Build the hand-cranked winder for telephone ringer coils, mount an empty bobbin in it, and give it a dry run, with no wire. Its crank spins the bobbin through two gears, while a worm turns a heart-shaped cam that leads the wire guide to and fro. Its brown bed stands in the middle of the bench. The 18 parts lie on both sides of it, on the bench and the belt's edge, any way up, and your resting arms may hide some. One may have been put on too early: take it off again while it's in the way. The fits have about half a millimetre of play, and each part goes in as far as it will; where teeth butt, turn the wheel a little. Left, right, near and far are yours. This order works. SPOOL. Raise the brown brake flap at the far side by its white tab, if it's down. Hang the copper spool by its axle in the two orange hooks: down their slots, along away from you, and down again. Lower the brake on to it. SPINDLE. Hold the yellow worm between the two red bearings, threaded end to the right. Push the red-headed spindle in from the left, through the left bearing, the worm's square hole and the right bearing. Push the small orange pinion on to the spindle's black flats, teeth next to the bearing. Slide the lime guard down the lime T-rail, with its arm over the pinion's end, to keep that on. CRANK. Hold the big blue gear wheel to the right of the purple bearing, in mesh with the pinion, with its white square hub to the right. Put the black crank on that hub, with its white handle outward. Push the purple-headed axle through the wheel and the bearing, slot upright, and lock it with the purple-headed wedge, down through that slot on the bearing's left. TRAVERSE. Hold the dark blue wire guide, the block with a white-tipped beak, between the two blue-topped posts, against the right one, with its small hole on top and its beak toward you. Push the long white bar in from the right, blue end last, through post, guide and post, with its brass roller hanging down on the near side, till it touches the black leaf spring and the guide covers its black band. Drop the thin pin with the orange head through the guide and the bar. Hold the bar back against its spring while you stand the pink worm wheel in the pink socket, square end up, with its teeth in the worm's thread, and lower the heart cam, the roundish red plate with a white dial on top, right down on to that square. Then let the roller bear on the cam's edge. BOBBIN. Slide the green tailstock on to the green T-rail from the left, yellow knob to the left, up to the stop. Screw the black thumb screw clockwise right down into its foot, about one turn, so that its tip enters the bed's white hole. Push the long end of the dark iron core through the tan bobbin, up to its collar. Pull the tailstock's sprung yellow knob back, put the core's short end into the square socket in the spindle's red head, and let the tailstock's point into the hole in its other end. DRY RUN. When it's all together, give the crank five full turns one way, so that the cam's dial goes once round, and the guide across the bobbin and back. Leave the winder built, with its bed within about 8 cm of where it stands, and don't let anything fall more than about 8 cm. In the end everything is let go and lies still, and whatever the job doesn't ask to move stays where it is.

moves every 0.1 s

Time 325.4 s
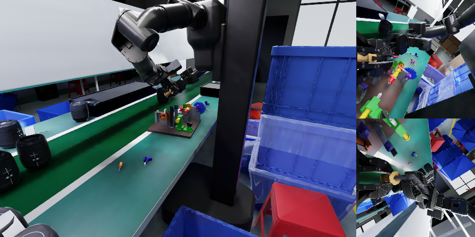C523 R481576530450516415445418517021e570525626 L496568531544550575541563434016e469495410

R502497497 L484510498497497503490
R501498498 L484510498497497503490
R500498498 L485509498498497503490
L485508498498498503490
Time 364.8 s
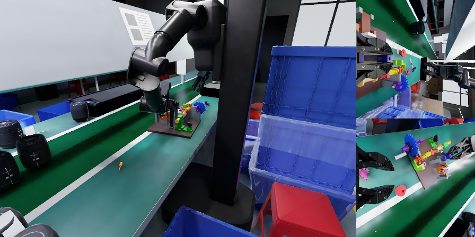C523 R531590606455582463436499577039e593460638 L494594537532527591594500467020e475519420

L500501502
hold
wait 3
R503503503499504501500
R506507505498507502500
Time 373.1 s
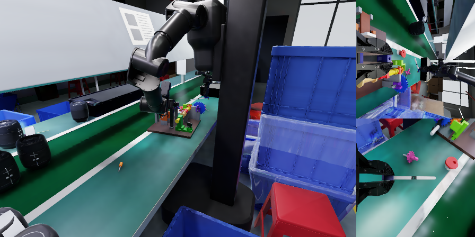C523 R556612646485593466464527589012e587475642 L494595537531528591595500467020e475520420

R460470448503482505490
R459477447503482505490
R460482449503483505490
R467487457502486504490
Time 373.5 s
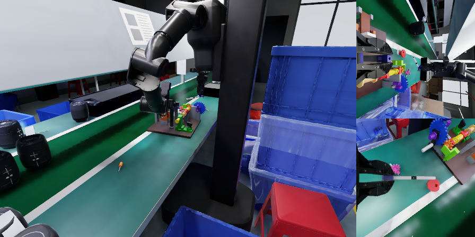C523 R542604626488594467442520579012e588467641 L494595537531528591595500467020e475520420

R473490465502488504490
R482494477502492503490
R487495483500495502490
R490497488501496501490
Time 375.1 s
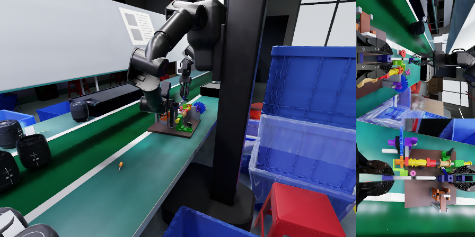C523 R508598578491596475405500532012e570503640 L494595537531528591595500467020e475520420

R498499498
hold
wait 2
R499500500499500501490
R499500499497500502490
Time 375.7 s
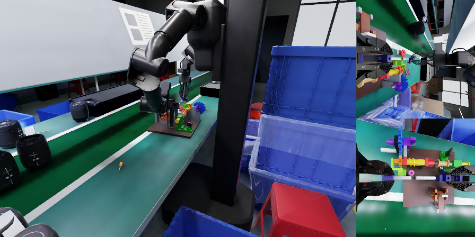C523 R507598577491596473405500532012e570503640 L494595537531528591595500467020e475520420

hold
hold
hold
hold
R498500497 L500500500499499499490
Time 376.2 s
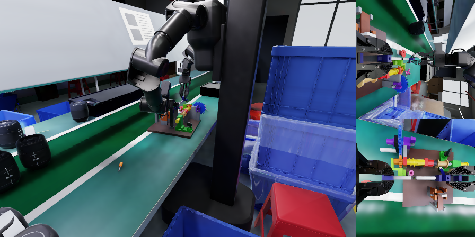C523 R507598578490596472405499532012e571503641 L493595537531528591595500468020e475520420

R498500494500500499490
R497500491
R496499489
R496499489
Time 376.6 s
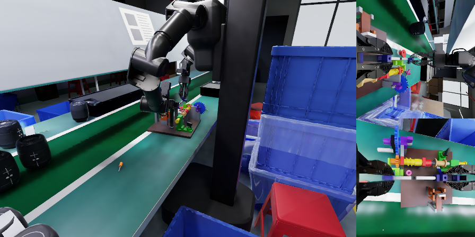C523 R506598575491596473405500532012e568506640 L494595538531528591595499468020e475520420

R496499489
R497499491
R497499490
R498499495
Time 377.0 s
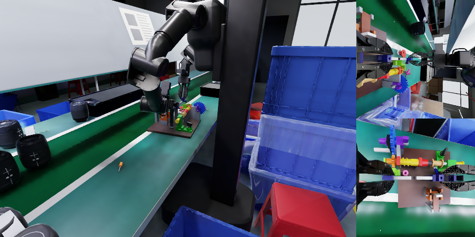C523 R505598572491596473405500532012e566509638 L493595538531528591595499468020e475519420

R499499497
R499499498
R499499498
R499499498
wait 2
R498499495
R497498492 L500500501
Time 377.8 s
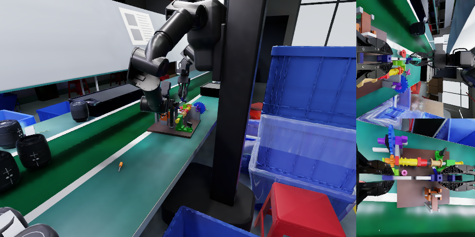C523 R505598571491596472405500532012e565510638 L493595537531528591595499468020e475519420

R496499488 L501499501
R495500487
R496500489
R498500492
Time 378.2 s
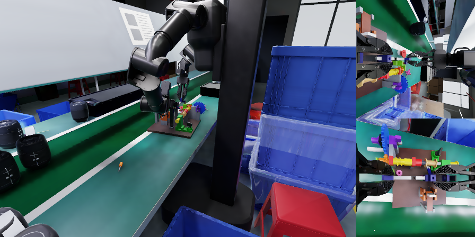C523 R503598566491596472405500532012e562514636 L493595538531528591595499468020e475519420

R499500496
hold
hold
hold
R499500496
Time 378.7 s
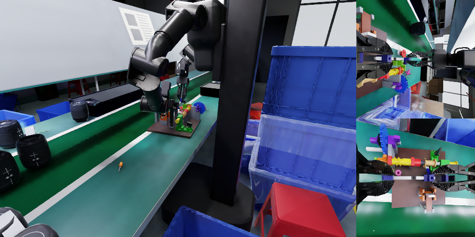C523 R503598565491596472405500532012e561515635 L493595538531528591595499468020e475519420

R497500492
R495500487
R495500484
R494500484
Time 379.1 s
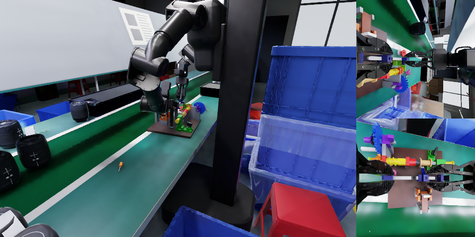C523 R501598560491596473405500532012e557519633 L493595538531529591595499468020e475519420

R495501485
R496500488
R497500492
R498500495
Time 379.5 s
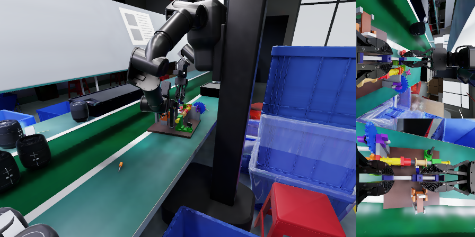C523 R500598556491596472405500532012e553522630 L493595538531528591595499468020e475519420

R499500498
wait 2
R499500498
R499500496
R498500495
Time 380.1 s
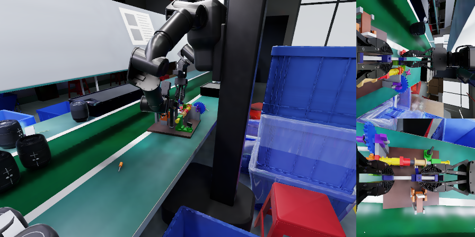C523 R499598556491596473405500532012e552522629 L493595538531528591595499468020e475519420

R498500493
R498500494
R498500494
R499500496
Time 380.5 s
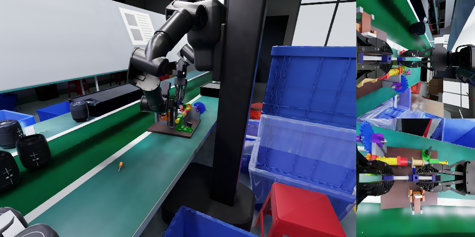C523 R499598554491596472405500532012e551524628 L493595538531528591595499468020e475519420

R499500498
hold
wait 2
R500500500500500500520 L500500500500500500524
R500500500500500500520 L500500500500500500524
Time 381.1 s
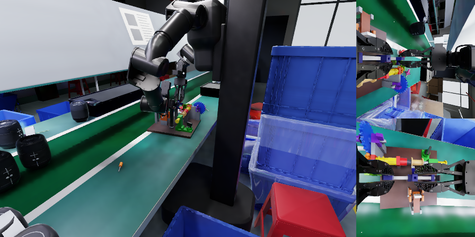C523 R499598553491596472405500532019e550524628 L494594538531528591595499468028e475519420

R500500500500500500517 L499501499499500500520
R500500501500500500507 L498504498498500500509
L498503498
L498502499
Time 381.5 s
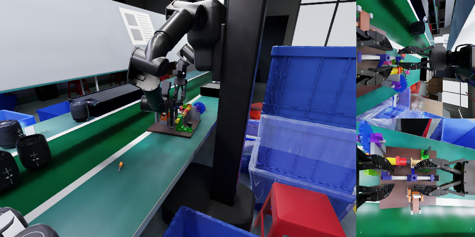C523 R499598553491596472405500532030e550524628 L494594538531528591595499468042e475519420

L498502499
L498501499
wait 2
R501494502 L498499495
R502488504 L496497489
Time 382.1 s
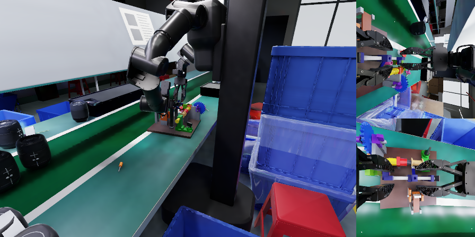C523 R499596554491596472405500532030e551523629 L493594536531529591595499468042e475517419

R504476509500501500500 L491490476
R506468514499502501500 L488484466
R512477526497506503500 L487471468497499501500
R521491536495511504500 L489458474495498501500
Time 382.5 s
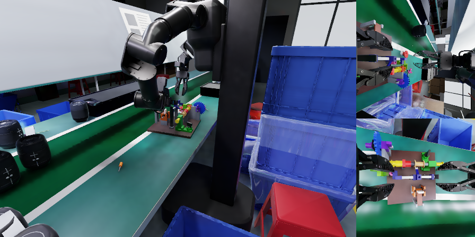C523 R502587561486594469407498537030e561514634 L489586524530532590595498469042e474505411

R533502547494515504500 L486454473493498501500
R540506554493517504500 L482459469490498501500
R543507562492519504500e512347532 L476471459486497502500
R542507564493518504500e477357524 L472479450484496503500
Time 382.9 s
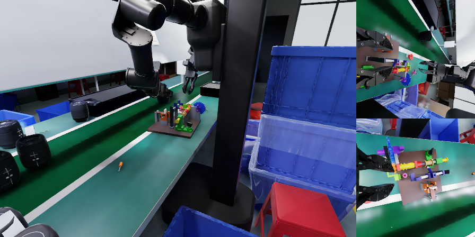C523 R514588576474589462415498553030e583483642 L480573508526548584596494474042e475479403

R531504554495515503500e469398512 L482490469490498502500
R534504560495517503500e474426502 L482495469489498502500
R539507561495517502500e488457497 L475496455484497502500
R539509550496514500500 L467498443481496504500
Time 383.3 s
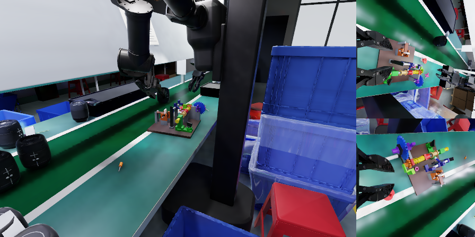C523 R524589596460583461429499570030e576457644 L471571490521565573598491480042e479460402

R530508538497511501500 L468498444482496504500
R518505523497507501500 L468499444481496503500
R514505515499504500500 L467500444481496503500
R506502505 L467499445481496503500
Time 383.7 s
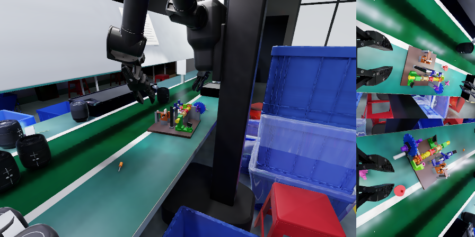C523 R531590605456581463436500577030e577456643 L459571466515583553599490488042e484445404

R503501501 L467500443481495503500
L466501444481496504500
L467503443481496504500
L468510445482496503500
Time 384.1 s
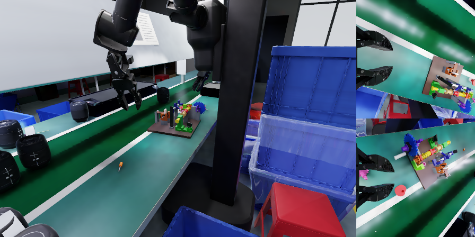C523 R531590606456582463436500577030e577456643 L445573442508595529600492498042e484441406

L470518445482496502500
L474532454485497502500
L478543460487497502500
L486554472490498501500
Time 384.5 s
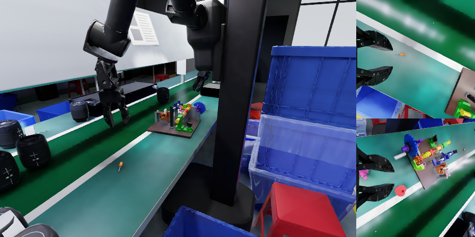C523 R531590606456582463436500577030e577456643 L435587423504600508600495504042e478451405

L490560481493499500500
L494559489496499500500
L495555490497499500500
L496544492498499500500
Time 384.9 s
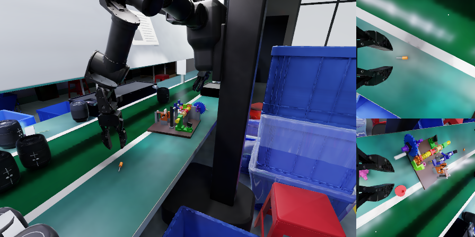C523 R531590606456582463436500577030e577456643 L433610418504600502600496505042e474472403

L498536493498499500500
L498524494
L500515497
L499506498
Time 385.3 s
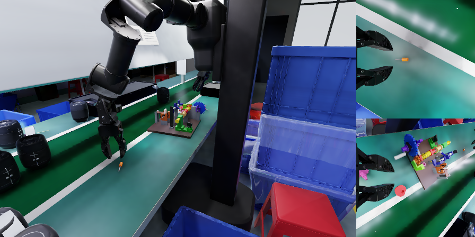C523 R531590606456582463436500577030e577456643 L432618416504600500600496506043e473481404

L501503500
hold
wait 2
L501505506
L500509511
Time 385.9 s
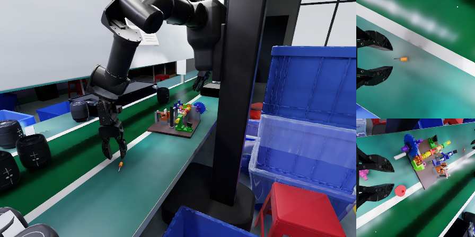C523 R531590606456582463436500577030e577456643 L432620417504600500600496506043e473484404

L500519520500499500500
L498526526
L499528521
L498527510
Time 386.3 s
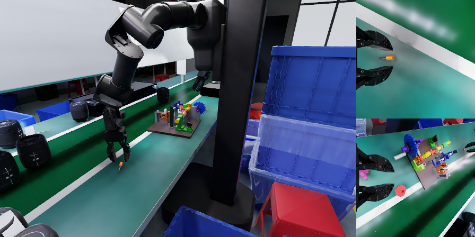C523 R531590606456582463436500577030e577456643 L432630425504600500600496506043e473494407

L498520501
L500513501
L499505500
hold
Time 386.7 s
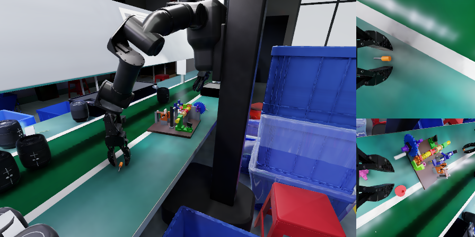C523 R531590606456582463436500577030e577456643 L432635425504600500600496507043e473499409

hold
hold
L499500500500499500460
L500500500500499500460
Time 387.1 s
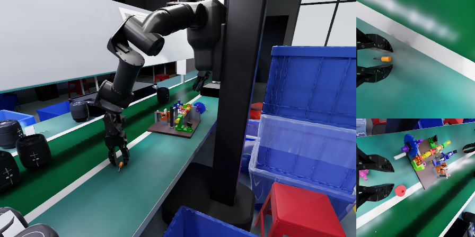C523 R531590606456582463436500577030e577456643 L432635425504600500600496507023e473499409

L500500500500500500467
L500500500500500500487
L500500500500500500488
L500500500500500500488
L500500500500500500488
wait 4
L500493500
L500486500
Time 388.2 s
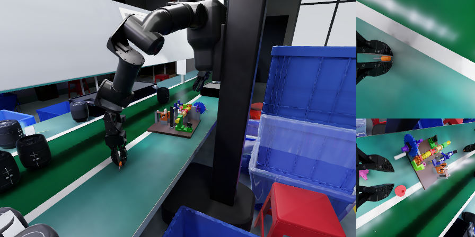C523 R531590606456582463436500577030e577456643 L432633425505600501600495507012e473496408

L500470501501500500490
L500458504
L504448510504499502490
L510443518507498503490
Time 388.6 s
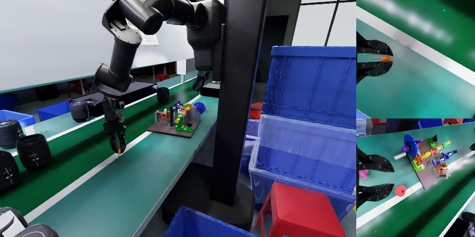C523 R531590606456582463436500577030e577456643 L433615428502600505600497509012e473480404

L518448528510498504490
L524454538513497505490
L532465546517496505490
L532473551519495506490
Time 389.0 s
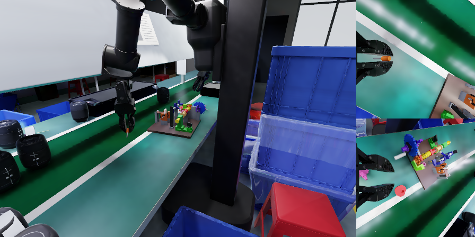C523 R531590606456582463436500577030e577456643 L441598445492596526599504515012e476460403

L537481553520494505490
L537484555521494506490
L537486555521493506490
L538488556521493506490
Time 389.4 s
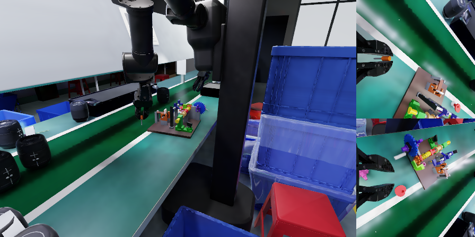C523 R531590606456582463436500577030e577456643 L453590469477582552596510526012e478461402

L540489556521494505490
L540489556521494505490
L538488555521494506490
L539489556522494505490
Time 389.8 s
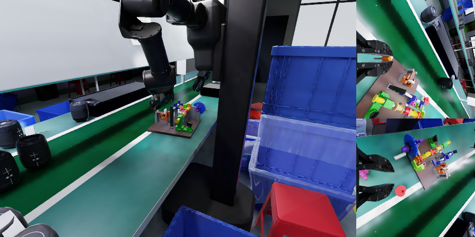C523 R531590606456582463436500577030e577456643 L466584493463559572592511538012e478479402

L538490554521494505490
L537490554521494506490
L536490555521493506490
L536492555521493505490
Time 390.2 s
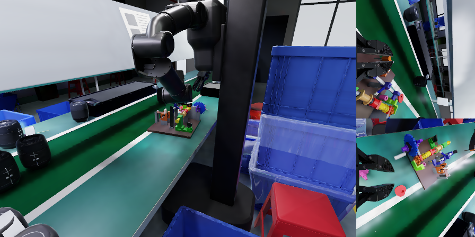C523 R531590606456582463436500577030e577456643 L480579516451529582587507550012e482507408

L533494550519495505490
L529497545517495506490
L522504535513495505490
L518509528510496503490
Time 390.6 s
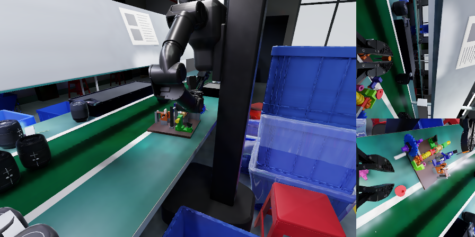C523 R531590606456582463436500577030e577456643 L491578534444506583583501556012e492529421

L510509518507498502490
L506507511504499501490
L502505504
L501502501
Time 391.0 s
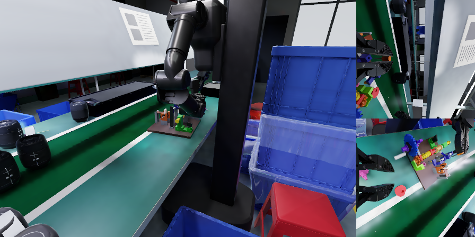C523 R531590606456582463436500577030e577456643 L493580538443501582582500557012e496535428

hold
hold
hold
L500500499498500498490
L500500500495500496490
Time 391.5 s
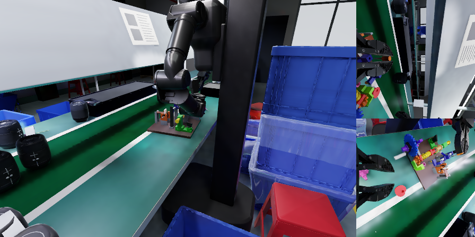C523 R531590606456582463436500577030e577456643 L493580538443503582582499557012e496534427

L500499500495500495490
L501499500495500495490
L502500500497501497490
L502500500
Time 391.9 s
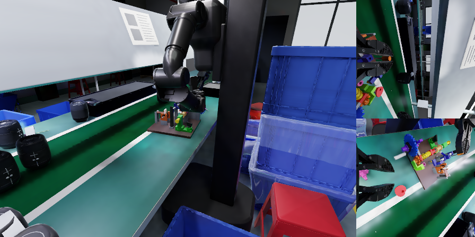C523 R531590606456582463436500577030e577456643 L492580538443510582582498557012e495532424

hold
hold
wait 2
L501501500
L501503500499500500490
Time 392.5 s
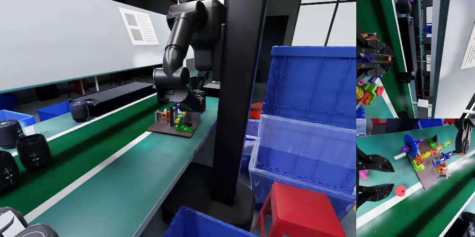C523 R531590606456582463436500577030e577456643 L493581538443511582582498557012e495532424

L500504500
L500504500
L500502500
hold
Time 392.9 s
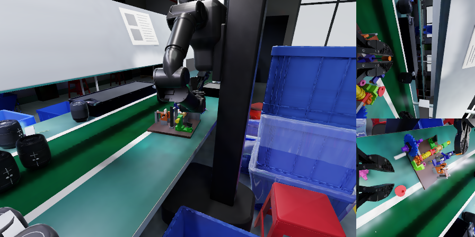C523 R531590606456582463436500577030e577456643 L493582538443511582582499557012e495532424

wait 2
L500503500
L500506500
L500507500
L499507500
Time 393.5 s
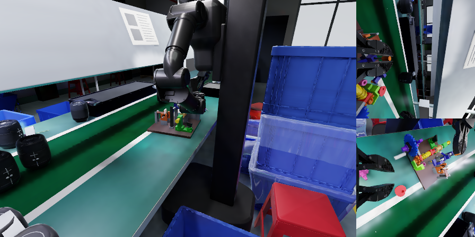C523 R531590606456582463436500577031e577456643 L493584538444511582582499557012e496533425

L499504500
hold
hold
hold
L500504500
